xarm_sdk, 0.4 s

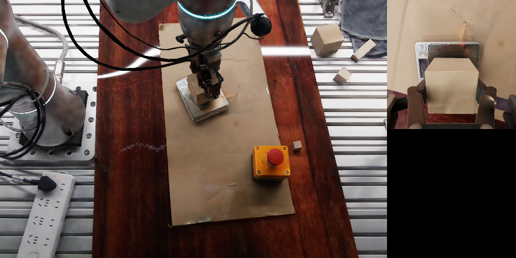R 383 67 83, 1 0 -100, 42 -91 0, 61. Camera 365 -354 843, -1 37 -93, 100 1 0
arm.set_servo_cartesian([383.2, 66.5, 83.1, 180.0, -0.6, 24.8])
arm.set_gripper_position(536)

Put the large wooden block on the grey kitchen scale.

arm.set_servo_cartesian([380.8, 65.5, 66.2, 180.1, -0.1, 24.7])
arm.set_gripper_position(237)
